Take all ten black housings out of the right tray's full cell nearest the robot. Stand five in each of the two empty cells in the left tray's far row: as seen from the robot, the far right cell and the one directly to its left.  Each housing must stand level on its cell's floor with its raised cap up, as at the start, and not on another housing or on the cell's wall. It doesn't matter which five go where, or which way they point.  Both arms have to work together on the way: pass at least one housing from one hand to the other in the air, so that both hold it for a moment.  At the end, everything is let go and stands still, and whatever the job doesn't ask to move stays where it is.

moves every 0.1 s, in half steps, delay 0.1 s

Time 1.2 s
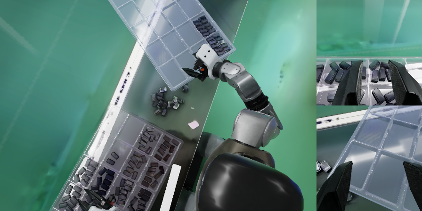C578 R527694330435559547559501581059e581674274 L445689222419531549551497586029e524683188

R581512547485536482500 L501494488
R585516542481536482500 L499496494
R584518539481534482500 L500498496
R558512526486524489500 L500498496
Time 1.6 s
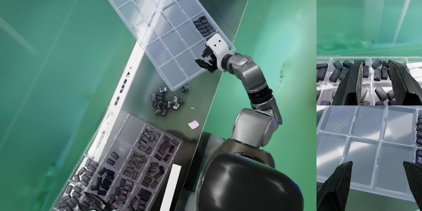C578 R540696338451570552574501568059e581673278 L446689220419531549551497586029e525683187

R553514520488522492500 L500498496
R551512521490520492500
R554512522489520490500
R539506517492516493500
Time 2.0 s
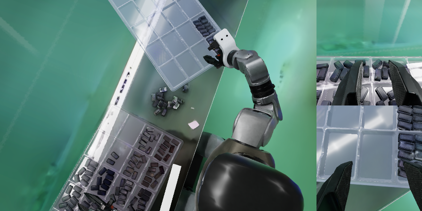C578 R548699341461577551581502559059e581672282 L446689220418530549551496586029e525683187

R535506515495514494500
R533504516498514495500e510486508
R533502516498512495500e513484509
R524500513497510497500
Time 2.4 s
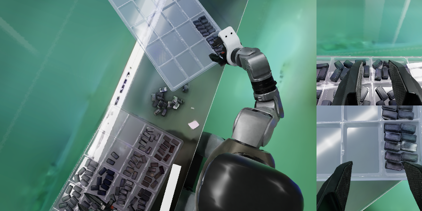C578 R553701342468580550585501553059e582670283 L446689220418531549551496586029e525683187

R523500512497510497500
R523500512498510496500
R523500512498508496500
R523498512498508496500
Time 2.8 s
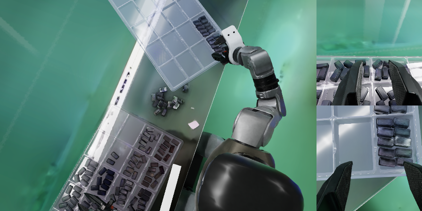C578 R556702343471582549587501549059e583669284 L446689220418531549551496586029e525683187

R518496511499506498500
R515496509
R510494508
R508492507
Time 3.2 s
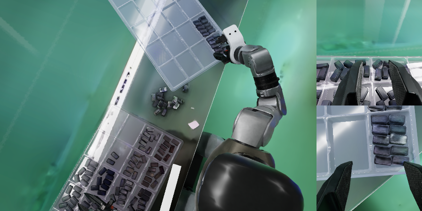C578 R558703344473583548588501548059e583669285 L446689220418531549551496586029e525683187

R508492507
R508492507
R507494506
R505496502
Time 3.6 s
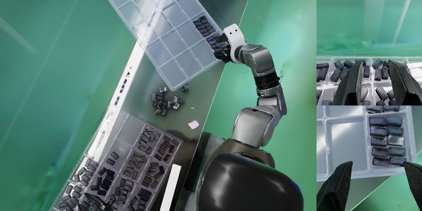C578 R558702345473583549588501547059e583668285 L446689220418531549551496586029e525683187

hold
hold
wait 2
R504508505499500503500
R510514508
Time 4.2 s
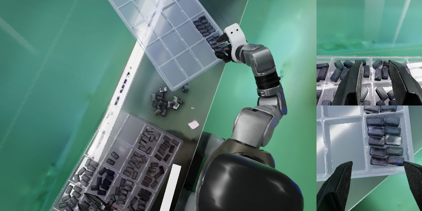C578 R559702345473583549588501547059e583668285 L446689220418531549551496586029e525683187

R512520512498502505500
R508516507
R508512507
R507512506498500501500
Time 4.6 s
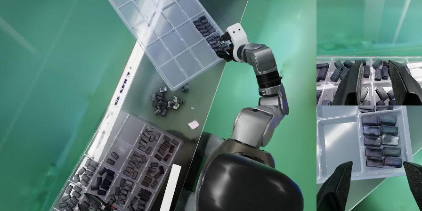C578 R560704346471582549589504546059e584668285 L446689220418531549551496586029e525683187

R510514507496500502500
R510516507
R510516507499500503500
R506512504
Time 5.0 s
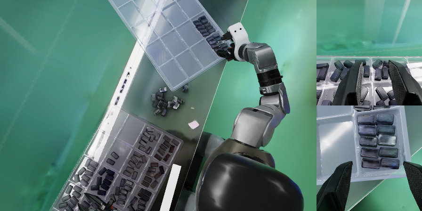C578 R561706347470583548589506546059e584667285 L446689220418531549551496586029e525683187

R503506503
R502504499
R504504498
R502504499
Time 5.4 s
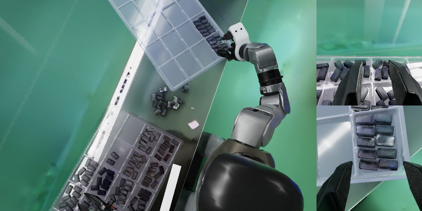C578 R562707348469582548589507546059e584667285 L446689220418531549551496586029e525683187

R502504499
hold
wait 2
R499508498498502501500
R501514497498504501500
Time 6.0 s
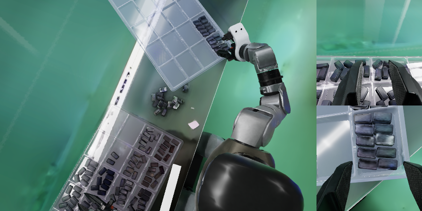C578 R562707348470582548589506546059e584667285 L446689220418531549551496586029e525683187

R499518498500506500500
R500514500
R498512501
R500514500
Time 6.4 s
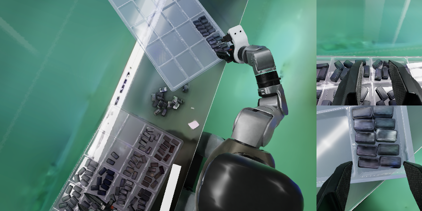C578 R562710347470583548590507544059e583668284 L446689220418531549551496586029e525683187

R498512501
R498508501
hold
hold
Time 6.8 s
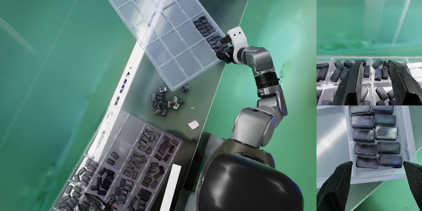C578 R562712347471583548590507543059e583669284 L446689220418531549551496586029e525683187

hold
hold
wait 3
R500500500500502500486
R500500500500502500486
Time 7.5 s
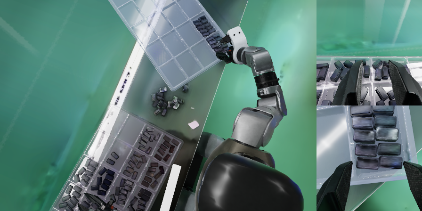C578 R562712347470582548590507543059e583669284 L446689220418531549551496586029e525683187

R500500500500502500489
R501502497498500501493
R499500498498500501493
R501502497498500501494
R501492497498500501504
R499482498498500501490
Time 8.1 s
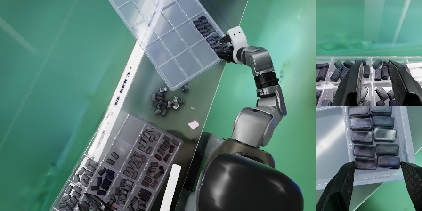C578 R562712348471582549590506543053e583669284 L446689220418531549551496586029e525683187

R496454500
R492428506503500501504
R466434507506494499500
R444456503507490497500
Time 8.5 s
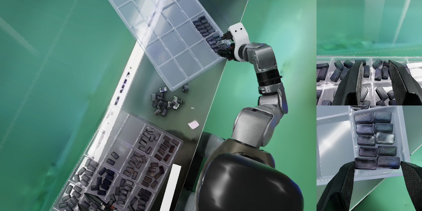C578 R561705347471583547590507543053e583668286 L446689220418531549551496586029e525683187

R425478504509486496500
R419490506511486495500
R419496502510486493500
R420498497510486493500
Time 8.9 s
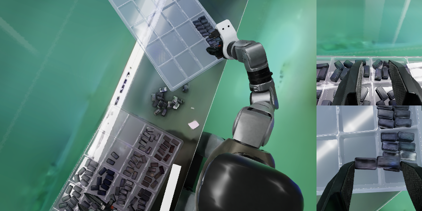C578 R547701347468582548587504550053e576670290 L446689220418531549551496586029e525683187

R422498494508486494500
R422498492505486498500
R422496487505484498500e466506513
R420496484505484498500e466504511
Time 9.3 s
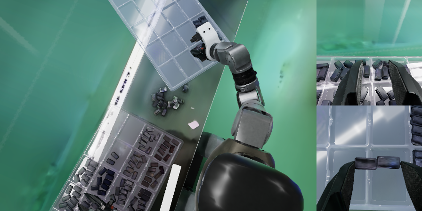C578 R535702346467581548583501555053e569673291 L446689220418531549551496586029e525683187

R412494476503482503500
R410492475503484503500
R416494470503484503500
R418494469504484500500
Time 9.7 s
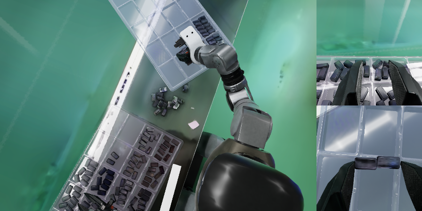C578 R521701342462580546578501562053e562674293 L446689220418531549551496586029e525683187

R422494468504484500500
R416494461503484501500
R418498454501484502500
R419496451501482502500
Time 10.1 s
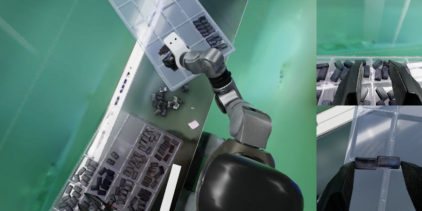C578 R509701336459580545573500568053e554675292 L446689220418531549551496586029e525683187

R422494450503482501500
R423494447501482502500
R426494444501484502500
R428494443501484502500
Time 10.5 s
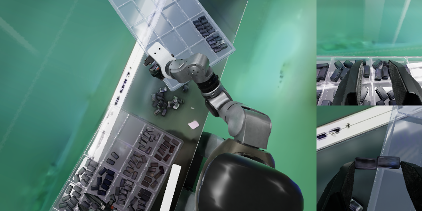C578 R497702328456580541568500574053e547676290 L446689220418531549551496586029e525683187

R430494438503482501500
R431494435502482499500
R435494435502484499500
R436494432502484499500
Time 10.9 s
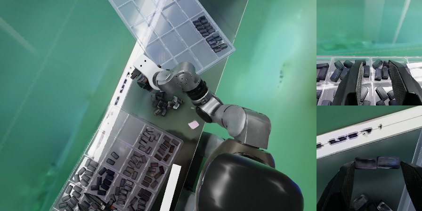C578 R486702317454581536561499579053e540677285 L446689220418531549551496586029e525683187

R438494427501482502500e472496482
R440492431503484501500e476496487
R441494424499484503500
R440494417497482503500
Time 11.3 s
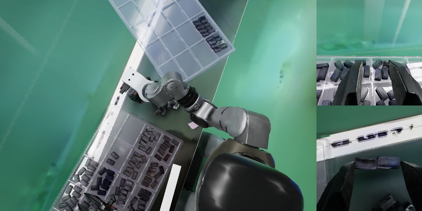C578 R479703307453582533555499583053e536677282 L446689220418531549551496586029e525683187

R447496417497482503500
R451496421497484503500
R455496426497486503500
R460496437500488504500e486494493
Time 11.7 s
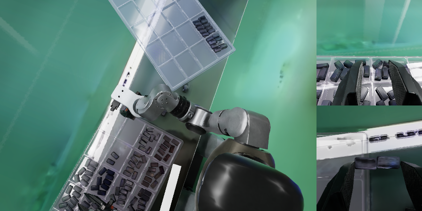C578 R472705293451583524548503588053e532677277 L446689220418531549551496586029e525683187

R467494447500490504500e488494499
R475490459498492505500
R477490460497492503500
R474488463498492505500
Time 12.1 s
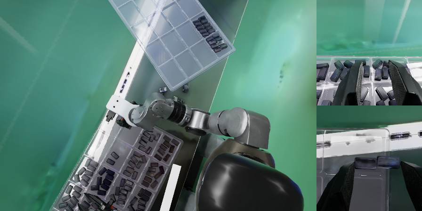C578 R469706286450584522545503589053e531677276 L446689220418531549551496586029e525683187

R474490463498492505500
R477488469501492506500
R479488472501494506500
R479488474501494506500
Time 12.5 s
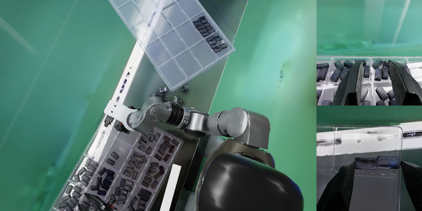C578 R467707282450584520543504590053e530676274 L446689220418531549551496586029e525683187

R479488474500494504500e491494504
R479486472500494504500e490494507
R481486473500494504500
R485486481500494504500
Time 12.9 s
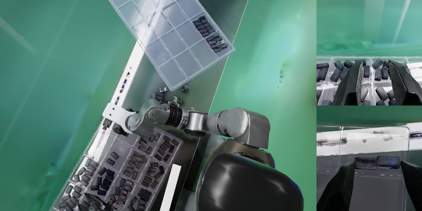C578 R466708279450585519542505591053e530676275 L446689220418531549551496586029e525683187

R485484487501496506500
R486484489501496506500
R486484489501496506500
R486484489501496506500
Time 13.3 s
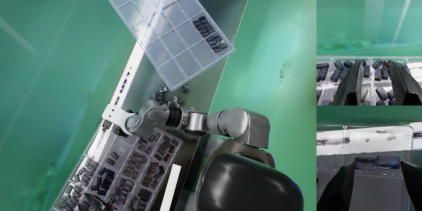C578 R466707279450584519542505591053e529676275 L446689220418531549551496586029e525683187

R489486490
R492490493
R496494495
hold
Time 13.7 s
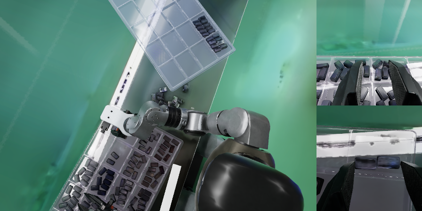C578 R464706278448583518540505591053e529676275 L446689220418531549551496586029e525683187

hold
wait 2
R486508508500502500500
R474514516500504500500
R479518516
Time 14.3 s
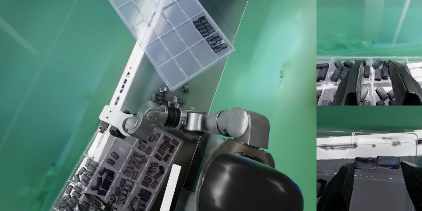C578 R462706278446583517540507591053e528675275 L446689220418531549551496586029e525683187

R482522519501506497500
R483520516
R482520519501506497500
R489516514
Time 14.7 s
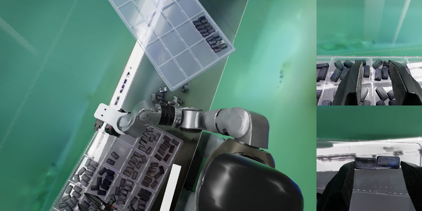C578 R459708280447583518542507590053e526673277 L446689220418531549551496586029e525683187

R494516511
R498518510
R498514510
R498514510
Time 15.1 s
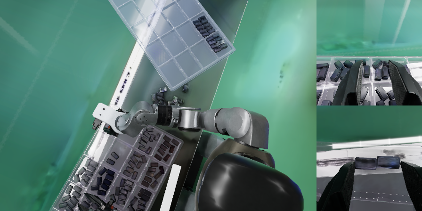C578 R457711280448584518543507590053e524672277 L446689220418531549551496586029e525683187

R500516509
R500514509
R502510508
R502506510
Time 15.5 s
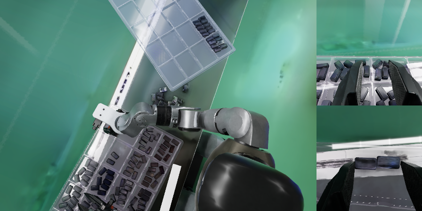C578 R457713281448583518543507590053e524672277 L446689220418531549551496586029e525683187

R502504508
R503504507
R503504507
R502502505
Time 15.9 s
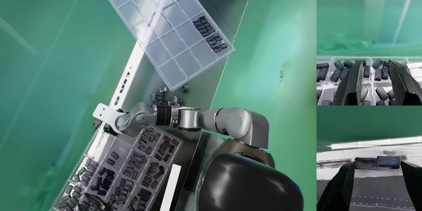C578 R457713281448583519543506590053e524672277 L446689220418531549551496586029e525683187

R502502504
R502504504
hold
hold
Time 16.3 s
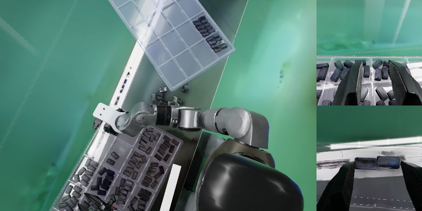C578 R457713281448583519543506590053e524672277 L446689220418531549551496586029e525683187

hold
hold
R500500500500500500514
R500500500500500500507
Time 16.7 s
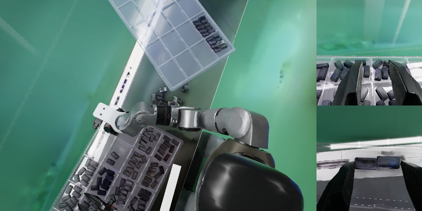C578 R457713282448583519543506590054e524672277 L446689220418531549551496586029e525683187

hold
hold
hold
hold
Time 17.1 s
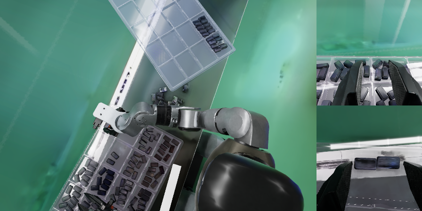C578 R457713282448583520543506590060e524672277 L446689220418531549551496586029e525683187

hold
R500490500
R500482500
R501454502
R501430502
R510434522502502504500
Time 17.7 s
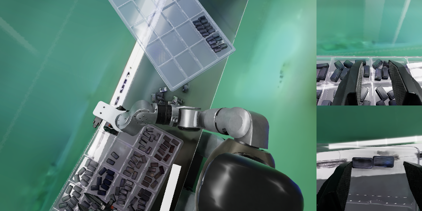C578 R458710283449584521544504590060e524672278 L446689220418531549551496586029e525683187

R520454544503506503500
R530476561506508504500
R533490566505510502500
R534494566506508504500
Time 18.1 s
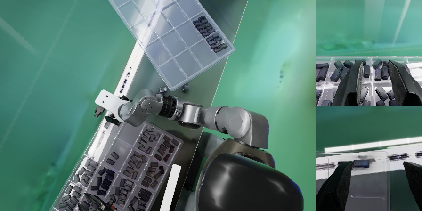C578 R462703292450582526548502588060e526672281 L446689220418531549551496586029e525683187

R535494563506508504500
R539494561504508505500
R538492560501508506500
R540492559501508506500
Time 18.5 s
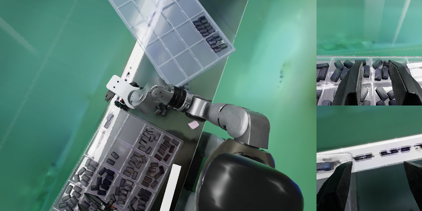C578 R470703305452581534554497584060e532673286 L446689220418531549551496586029e525683187

R542492558500510504500
R545492556498510505500
R549490559498510505500
R553490557501510506500
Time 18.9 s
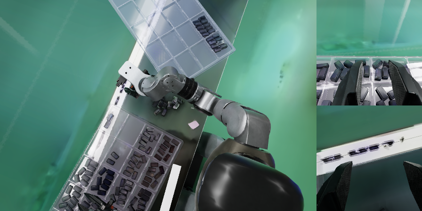C578 R478703316453580538560497580060e539673291 L446689220418531549551496586029e525683187

R552490556501510506500
R554490555501510506500
R554490557501512506500e554486528
R557490553498512505500
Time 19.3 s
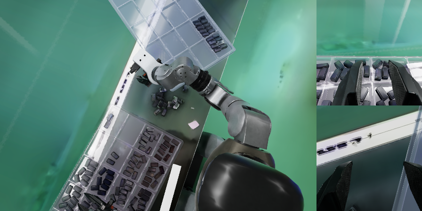C578 R489702326455579542565497576060e548673295 L446689220418531549551496586029e525683187

R559490552498512505500
R558492546499512507500
R564490550501514506500
R565490547501514506500
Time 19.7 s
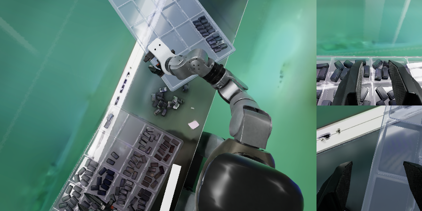C578 R500703334457579544570498571060e558670298 L446689220418531549551496586029e525683187

R569488550502514505500
R569490545502514504500
R572488546502514504500
R575490545502514504500
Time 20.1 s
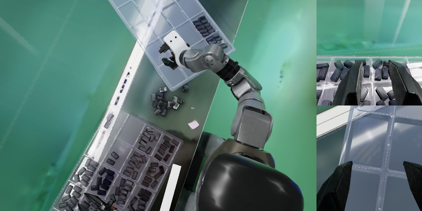C578 R512703341459579547575499566060e566668298 L446689220418531549551496586029e525683187

R579492543501516502500
R580492540503516501500
R582492540503516501500
R585496536503516501500
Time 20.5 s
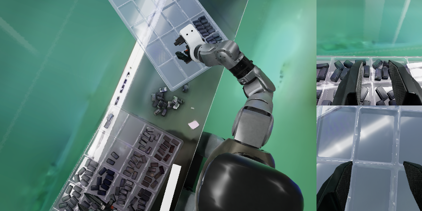C578 R525703346463579549580500560060e574665297 L446689220418531549551496586029e525683187

R585496536503516501500
R586498533501516502500
R587500531499516503500
R582502526500514504500
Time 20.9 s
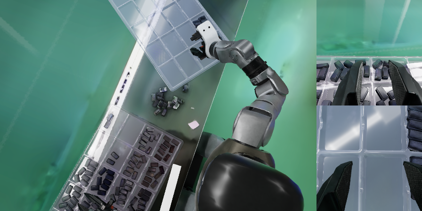C578 R540705351466580550585502553060e582662294 L446689220418531549551496586029e525683187

R573500524500512504500
R565500521501512502500
R544498515500510500500
R538496516503508501500
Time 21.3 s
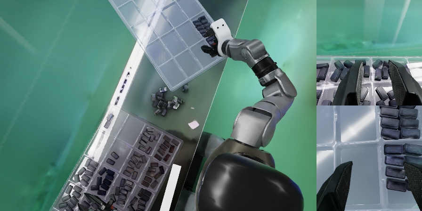C578 R548706353467580551587505549060e585660293 L446689220418531549551496586029e525683187

R538498511500508500500
R541498512502508499500
R538498511502506499500
R536496512502506499500
